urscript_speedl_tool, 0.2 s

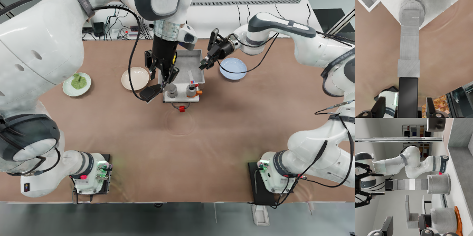R 116 584 489, -75 0 -66, -2 100 3, 32. L -79 487 332, -27 92 -30, 78 3 -62, 50. Camera 937, -1 94 35, 100 1 0

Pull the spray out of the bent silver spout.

speedl(in_tool([0.000, 0.000, 0.000, 0.00, 0.00, 0.00]), a=5) # right
rq_move(157) # right
speedl(in_tool([-0.003, -0.001, 0.038, -0.01, 0.00, 0.01]), a=5) # left
rq_move(104) # left
